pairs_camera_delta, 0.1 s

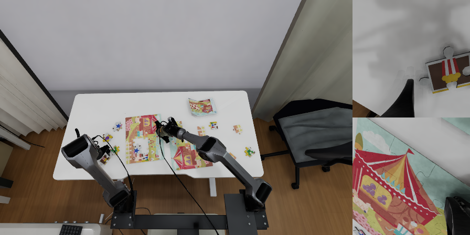R -107 96 1247, -34 17 92, 48 87 2, 0. L -426 238 1154, 3 50 86, 71 -62 33, 74. Camera 1144, -2 -50 -87

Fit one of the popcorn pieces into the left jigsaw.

R: position x=+2 y=+8 z=+9 rotation rx=-0.5 ry=+0.3 rz=+0.4 | L: position x=+0 y=+2 z=+5 rotation rx=-0.1 ry=-7.0 rz=-12.0 grip=+1
